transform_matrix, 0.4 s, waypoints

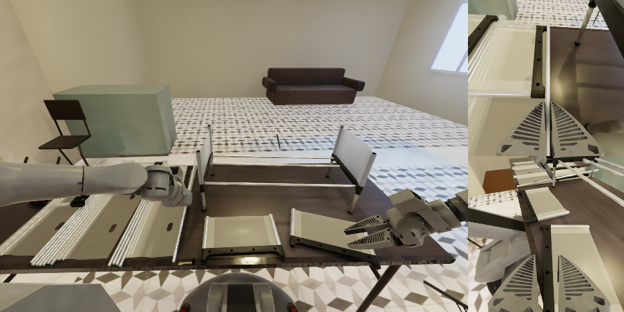R 142 -341 85, 20 69 -69, 96 -28 0, 40. L 359 226 24, 61 0 -80, 5 -100 3, 9. Base. Camera -236 27 596, 87 0 -50, 0 -100 1
right matrix: 0.195 0.960 0.203 0.142 0.666 -0.281 0.691 -0.341 0.720 0.000 -0.694 0.085; gripper: 0.040
left matrix: 0.794 0.050 0.606 0.359 0.061 -0.998 0.003 0.226 0.605 0.035 -0.795 0.024; gripper: 0.009
base: 0.000 0.000 0.000

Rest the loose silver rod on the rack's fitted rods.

right matrix: 0.194 0.960 0.203 0.143 0.666 -0.281 0.691 -0.341 0.720 0.001 -0.694 0.085; gripper: 0.042
left matrix: 0.801 0.055 0.596 0.370 0.066 -0.998 0.003 0.245 0.595 0.037 -0.803 0.174; gripper: 0.000
